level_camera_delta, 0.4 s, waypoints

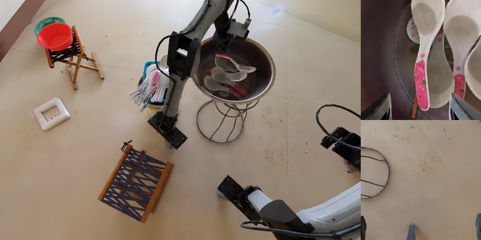R 488 501 91, 32 89 32, 72 -1 -69, 98. L 214 577 579, 44 90 -3, -42 18 -89, 53. Camera 1169, 0 94 35, 100 0 0

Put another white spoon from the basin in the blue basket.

L534584501491499516492
